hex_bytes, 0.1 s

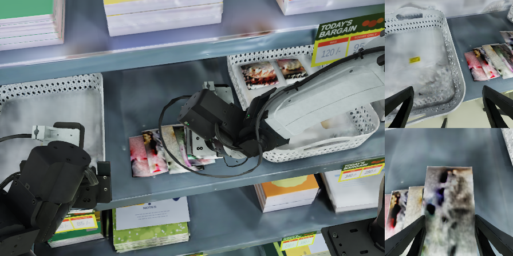R 26 644 487, -26 73 63, 96 17 20, 64. L -198 572 360, 1 59 81, 100 0 -1, 92. Camera 695, 0 79 62, 100 0 0

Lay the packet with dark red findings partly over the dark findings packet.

7F77FF8067FB7F67F85DF8008008008008008000EF
